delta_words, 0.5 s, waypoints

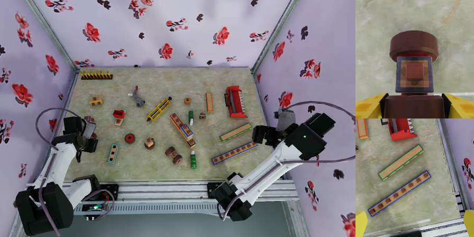R 361 632 279, 9 85 52, 99 0 -17, 93. L -417 854 328, -20 92 34, 96 25 -12, 51. Camera 912, 2 88 48, 100 -2 0

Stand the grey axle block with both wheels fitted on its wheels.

R down 1 away 1 tipaway 0 L right 28 up 2 away 28 tipaway 21 ccw 5 tipright 12 close 42
